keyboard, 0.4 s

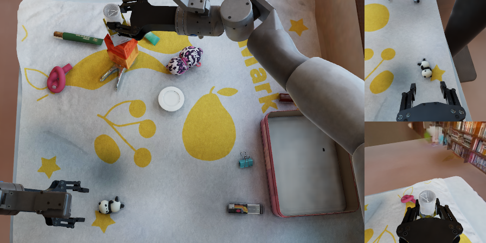R -124 645 392, -95 26 17, 18 0 98, 31. L -199 769 15, 64 77 -5, -8 0 -100, 54. Camera 846, 2 97 25, 100 -2 0

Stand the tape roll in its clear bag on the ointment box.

R> a1 f4 z25 L> x1
